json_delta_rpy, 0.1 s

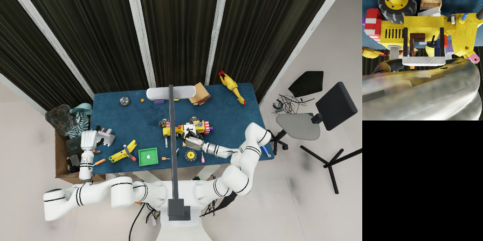R 358 -81 171, 83 6 -56, -4 100 4, 67, tips -9 78 136, -18 137 151, -18 82 83, -33 77 73, -53 77 67. L 355 431 241, 58 -34 -74, 81 12 58, 45, tips -3 86 143, 13 126 161, 19 77 104, 39 77 99, 54 76 80. Camera -154 7 1356, 45 -3 -89, -6 -100 0

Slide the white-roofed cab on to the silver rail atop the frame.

{"right": {"position": {"x": 1.0, "y": 0.2, "z": -0.1}, "grip": 0.21, "thumb": {"thumb_x": 0.1, "thumb_y": 0.9, "thumb_z": -0.7}}, "left": {"grip": 0.49}}
